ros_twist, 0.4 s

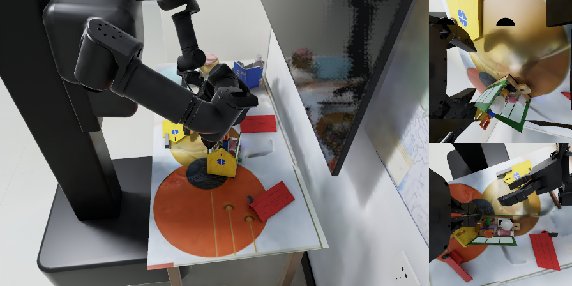R 259 -8 123, -1 2 -100, 95 -30 -1, 3. L 202 97 58, -12 -76 -64, 57 -59 58, 104. Camera 194 -895 1032, 7 70 -71, 100 -9 0

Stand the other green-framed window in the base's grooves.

right_twist: {linear: {x: 0.003, y: -0.007, z: -0.011}, angular: {x: 0.00, y: -0.01, z: 0.01}}
right_gripper: {position: 0.000}
left_twist: {linear: {x: 0.000, y: 0.000, z: 0.000}, angular: {x: 0.00, y: 0.00, z: 0.00}}
left_gripper: {position: 0.104}
